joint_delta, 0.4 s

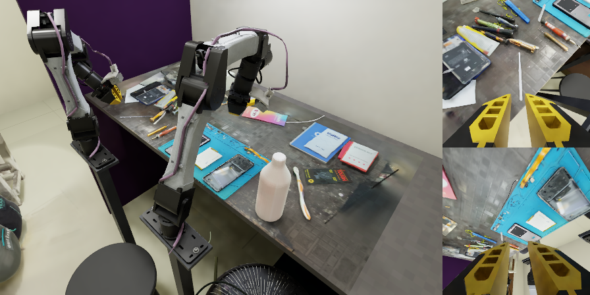R joints 13 119 115 -87 -15 67, 372 -103 158, -8 24 -97, -82 -57 -8, 27. L joints 61 90 53 -63 39 107, 194 367 82, 47 -43 -77, -68 -74 0, 21. Camera -199 -588 621, 56 53 -64, 69 -72 1

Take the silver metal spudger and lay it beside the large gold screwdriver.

R500500500500500500501 L500489503475499500501
